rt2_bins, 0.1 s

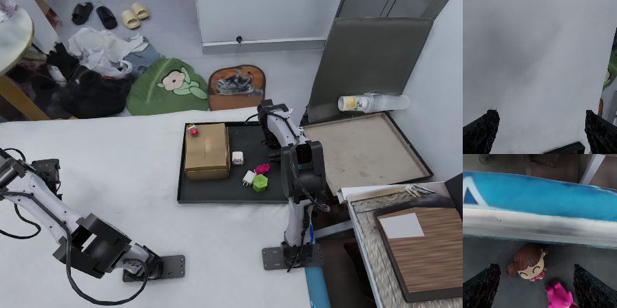R 359 -235 61, -4 -27 -96, -100 -2 5, 68. L 238 476 227, 40 18 -90, 91 4 42, 78. Camera -111 -38 959, 48 -2 -88, -8 -100 -2

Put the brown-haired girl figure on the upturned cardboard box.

0 128 128 125 127 128 128 73 128 128 128 128 128 128 44
